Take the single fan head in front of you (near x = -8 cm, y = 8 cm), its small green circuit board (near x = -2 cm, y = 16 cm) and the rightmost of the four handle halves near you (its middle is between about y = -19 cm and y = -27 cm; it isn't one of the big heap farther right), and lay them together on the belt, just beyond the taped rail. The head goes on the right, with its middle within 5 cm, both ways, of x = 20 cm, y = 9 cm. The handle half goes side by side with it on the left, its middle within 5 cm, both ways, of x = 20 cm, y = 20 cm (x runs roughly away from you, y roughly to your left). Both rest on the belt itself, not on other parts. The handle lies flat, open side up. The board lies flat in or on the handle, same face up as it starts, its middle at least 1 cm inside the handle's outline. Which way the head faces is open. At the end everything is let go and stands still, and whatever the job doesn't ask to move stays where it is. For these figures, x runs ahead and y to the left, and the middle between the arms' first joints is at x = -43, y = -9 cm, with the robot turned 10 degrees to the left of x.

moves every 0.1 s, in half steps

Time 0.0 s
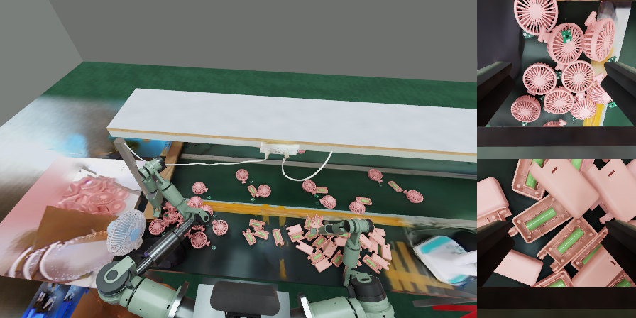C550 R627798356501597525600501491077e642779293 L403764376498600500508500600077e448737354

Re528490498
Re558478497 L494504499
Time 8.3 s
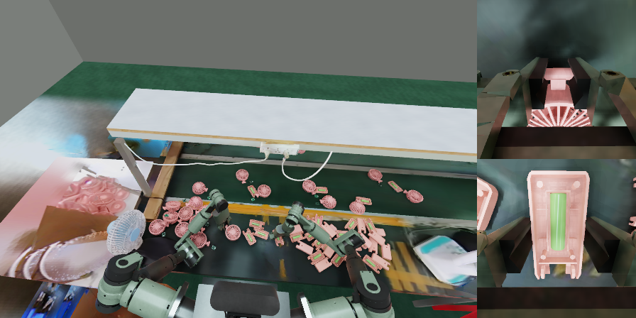C550 R568815355499599510598500517045e636763324 L488812369514598488566500575019e435770329

L500500500500500502482
L502500500500500500482
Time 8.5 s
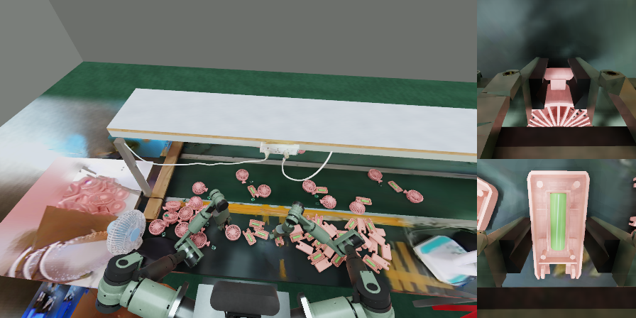C550 R568815355499599510598500517045e636763325 L488812369514598488566500575019e435770329

L500500500500500500482
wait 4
R500484498 L500486500
R502470496 L500472500
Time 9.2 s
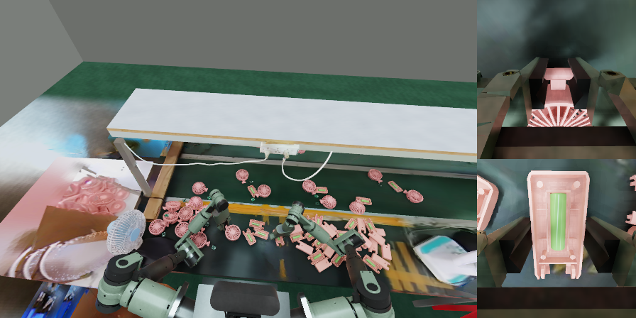C550 R568813355499599510598499517045e635763325 L488811369513598487566501575019e436769330

R492440497 L500446506500498500490
R484414497 L501424510500496500490e496466547
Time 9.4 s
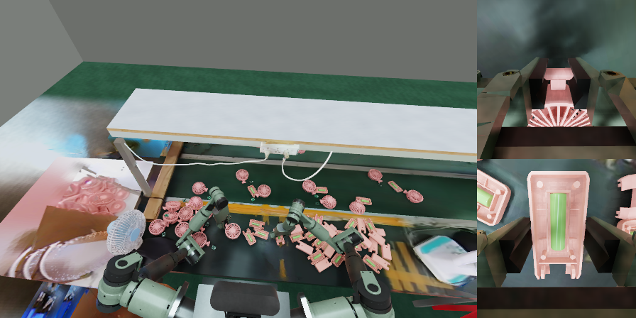C550 R568809354499600510599499517045e634761327 L488806369513598487566501576019e437768331

R441438517500506502490 L504436544502482498490e487458557
R402470532500510502490 L502456576502470500490
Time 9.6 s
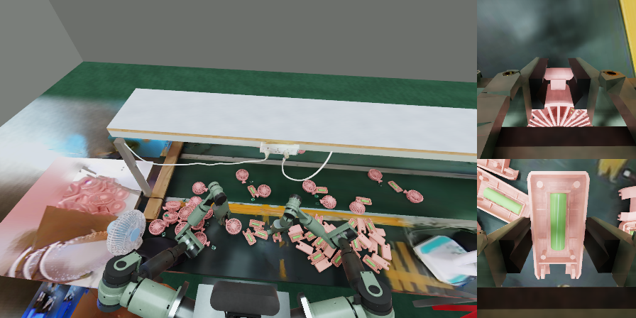C550 R560800357498600510599500514045e624758333 L488798375515598489558500581019e436762339

R389492535500510500490e381492520 L506474592500460500490
R387502537502512500490e380494510 L508486602500456500490
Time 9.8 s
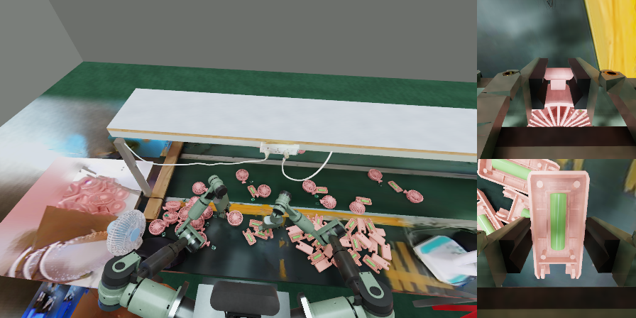C550 R551800360499599510599500510045e614757335 L489796382516598490548501588019e437759342

R385504536500512500490 L505496608502454500490e490454547
R385502536500510500490 L505502608502454500490e490452545
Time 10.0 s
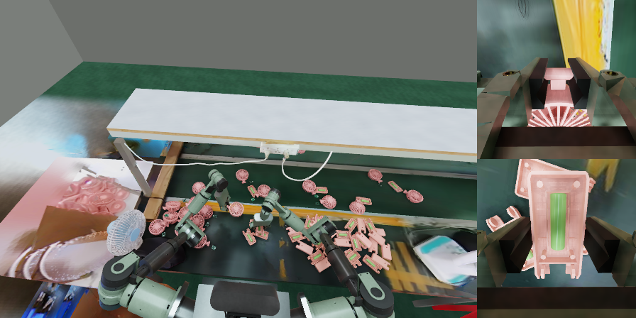C550 R535801365499600510600500504045e600754336 L490796397518598495527500596019e436752348

R384500534500510500490 L505508608500456500490
R384498534500512500490e383468492 L507510608500454500490
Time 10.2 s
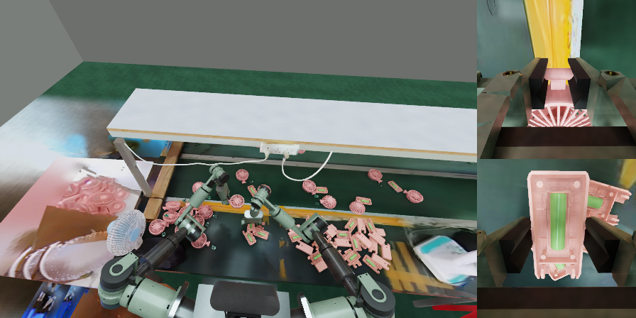C550 R523801369500600510600500500045e588750337 L490798408518598498509501600019e436747352

R384500534500512500490e382464484 L504520596502458500490
R384504530500510500490 L505528586502464500490
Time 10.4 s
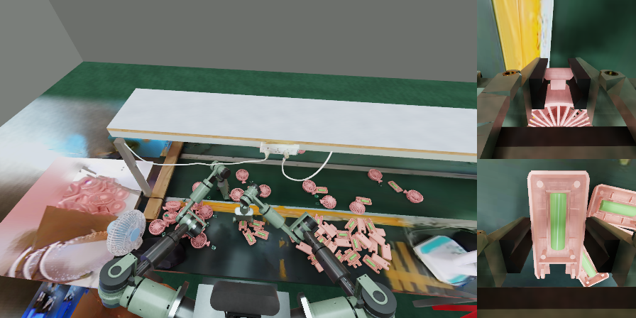C550 R511801373501600510600500495045e576747335 L491801418519598501494500600019e438742355

R416532523502508500490 L503542560500476500490
R443560513 L503552538500486500490
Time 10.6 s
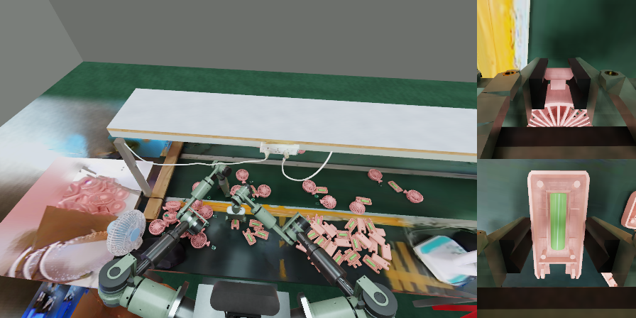C550 R503803375500599511600501494045e568744332 L491804424518598503487500599019e439739356

R476554506 L501544516500494500490
R494536499 L500530504
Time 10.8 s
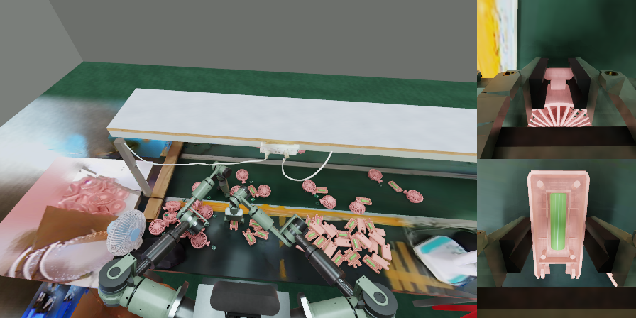C550 R501811376501599511600500492045e565745330 L491810426518598503484500599019e439739356

R500526498 L500522500
R500520500 L500516500
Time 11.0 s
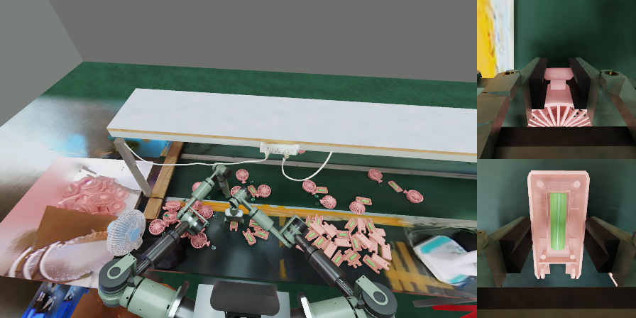C550 R500813376501599510600500492045e565746329 L491811426519598503484500599019e439739356

R500510500500502500517 L500510500500500500526
R500502500500502500517 L500502500500500500526
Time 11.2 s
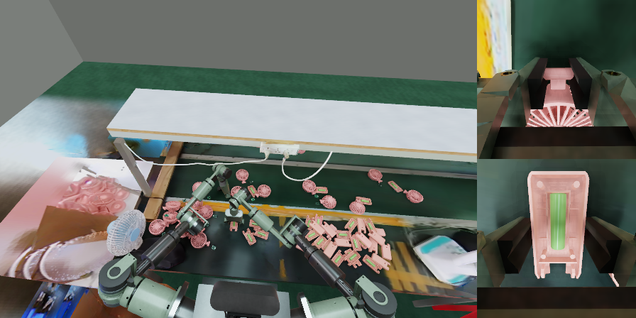C550 R500814376501599511600500492051e565746329 L491812426519598503484500599029e439739356

R500500500500500500514 L500500500500500500522
R500500500500500500505 L500500500500500500505
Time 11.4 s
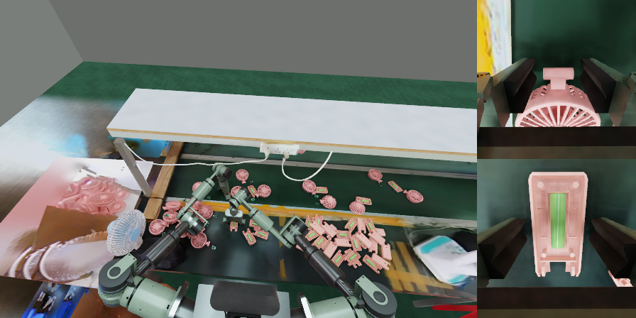C550 R500814376501599510600500492060e565746329 L491812426519598503484500599043e439739356

hold
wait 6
R500486500 L498484500
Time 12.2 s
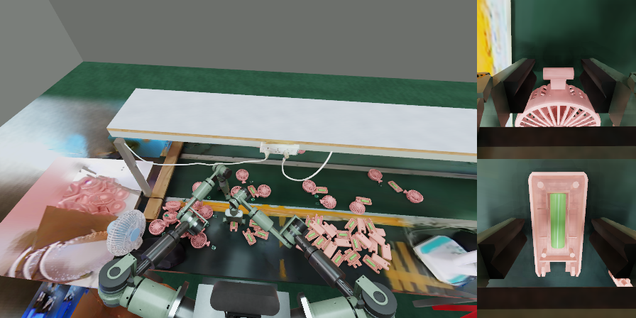C550 R501814376501599510600500492060e565746329 L491812426519598503484500599043e439739356

R500472500 L494468499
R502446500 L489436491500506502500
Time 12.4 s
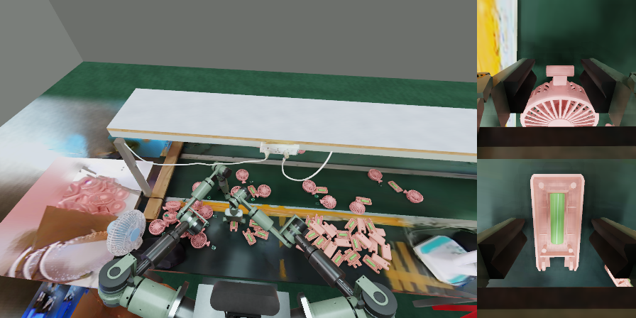C550 R501810375501599510600500492060e565745330 L490807425518598503485500599043e438739356

R504422500 L485412485500510504500
R537426491498500500500 L496426454501540512500
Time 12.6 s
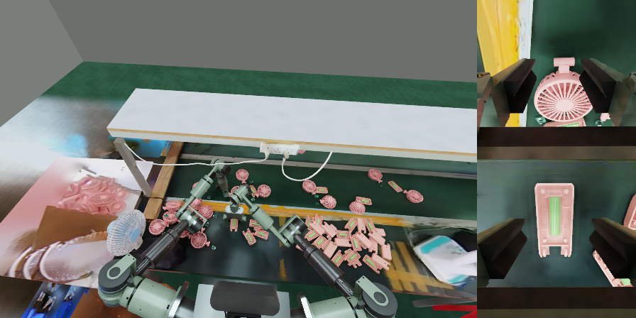C550 R501803376501599510600500492060e563744330 L489800424517598502488500599043e438738357

R571438482 L508450423500570520500
R597468480496500500500 L517476414504574522507
